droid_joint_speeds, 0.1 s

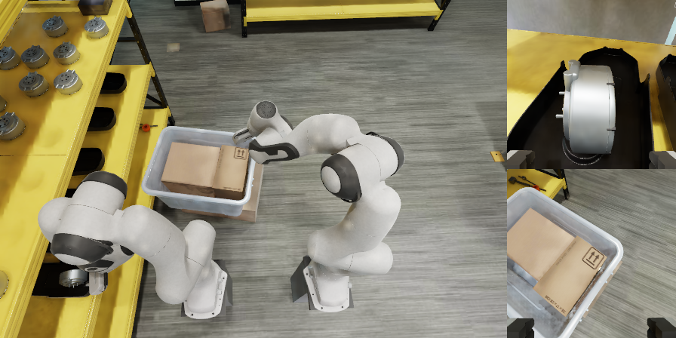R joints -14 14 40 -129 -22 158 62, 537 22 241, 31 14 -94, 43 -90 0, 76. L joints 66 18 15 -149 156 143 -134, 32 696 76, -16 76 -63, 98 22 1, 77. Camera -196 50 1261, 49 -2 -87, -5 -100 -1

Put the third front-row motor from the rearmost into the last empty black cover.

[0.00, 0.00, 0.00, 0.00, 0.00, 0.00, 0.00, 0.00, 0.05, -0.87, 0.06, -0.58, -0.28, 0.15, 0.58, 0.00]
